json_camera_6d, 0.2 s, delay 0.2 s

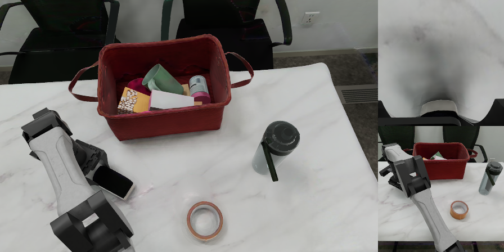R -250 142 762, 6 48 87, 42 -81 42, 50. Camera 765, -1 -47 -88
{"arm": {"position": [-0.250, 0.142, 0.762], "rotation": [-0.907, -0.339, 0.249, 0.416, -0.809, 0.416], "gripper": 0.050}}

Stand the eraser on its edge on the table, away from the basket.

{"arm": {"position": [-0.248, 0.148, 0.762], "rotation": [-0.906, -0.328, 0.267, 0.416, -0.802, 0.429], "gripper": 0.009}}
